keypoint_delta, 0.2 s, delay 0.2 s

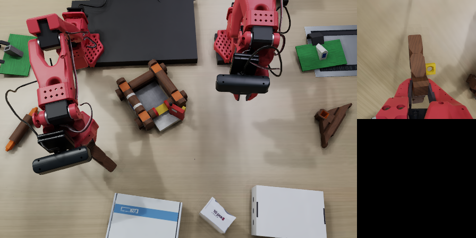R -186 569 160, -1 100 0, 62 1 79, 19. L 134 557 264, 0 98 -18, -100 1 6, 17. Camera 641, -1 93 36, 100 1 0

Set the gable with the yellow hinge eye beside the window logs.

R542508502505500515495499489 L500500500500500500500500500
